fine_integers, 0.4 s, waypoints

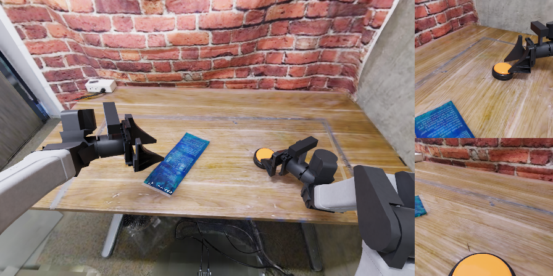R 501 -227 42, 85 50 -18, 51 -86 0, 74. L 412 157 178, 45 -86 -25, -88 -47 2, 74. Camera 51 -4 616, 69 2 -73, 3 -100 0
50109,-22728,4220,-21055,-5720,-17543,7400,41220,15743,17769,17874,-10607,13691,7400

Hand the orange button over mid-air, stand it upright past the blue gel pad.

50058,-23013,5146,-21076,-5712,-17644,7361,41221,15743,17771,17869,-10617,13699,7400
